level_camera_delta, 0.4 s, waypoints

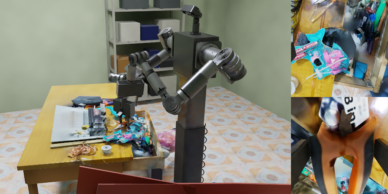R -138 833 1783, 0 100 0, -77 0 64, 56. L -99 647 1641, -10 97 23, 95 3 32, 80. Camera 855, 0 34 94, 100 0 0

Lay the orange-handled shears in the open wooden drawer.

R512478510499485500459 L500500500
